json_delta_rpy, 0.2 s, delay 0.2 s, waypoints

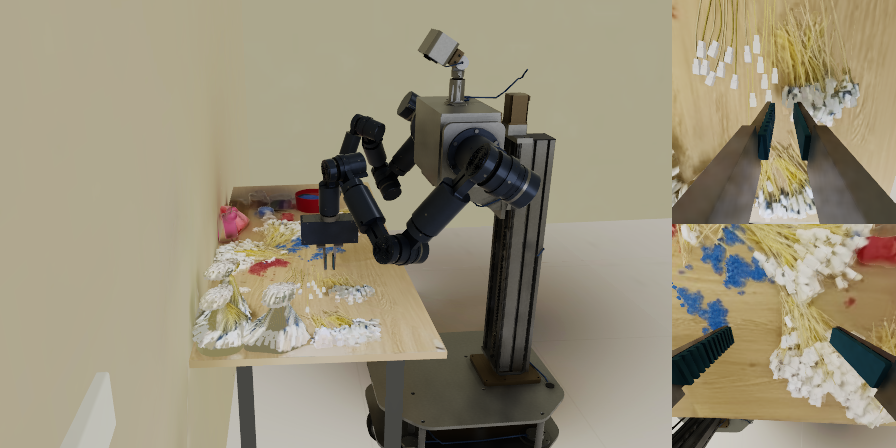R 315 -430 128, 31 1 -95, 0 -100 -1, 92. L 368 75 104, -2 -19 -98, -100 2 1, 18. Camera 522 1777 855, -10 -93 -34, -99 10 0

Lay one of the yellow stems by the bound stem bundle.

{"left": {"position": {"x": 21.4, "y": -8.4, "z": -53.7}, "rotation": {"roll": 0.1, "pitch": -0.5, "yaw": -1.6}, "grip": 0.20}}
